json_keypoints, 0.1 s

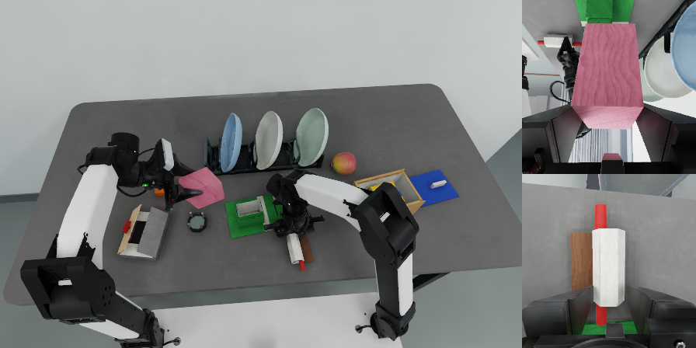R 240 -85 26, -22 -1 -98, -10 99 2, 35. L 324 167 232, 14 -81 -57, 98 18 -1, 52. Camera -85 25 878, 55 -3 -83, -6 -100 -1
{"right": {"points": [266.7, -83.9, 143.2, 243.2, -112.2, 25.7, 237.6, -57.0, 26.6]}, "left": {"points": [306.7, 264.3, 299.8, 359.2, 173.3, 231.6, 288.3, 160.5, 232.1]}}

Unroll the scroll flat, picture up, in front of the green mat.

{"right": {"points": [266.3, -83.7, 141.0, 242.8, -106.4, 23.4, 238.3, -61.3, 24.3]}, "left": {"points": [306.7, 264.3, 299.6, 352.2, 172.0, 231.5, 295.3, 161.7, 231.8]}}
